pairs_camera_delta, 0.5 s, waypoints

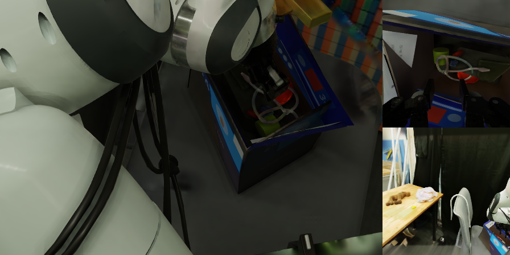R 116 -67 1094, 23 46 86, -52 -68 51, 38. Camera 810, -1 -41 -91

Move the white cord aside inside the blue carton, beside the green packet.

position x=+22 y=+44 z=+59 rotation rx=+1.9 ry=+4.1 rz=-0.4 grip=-1
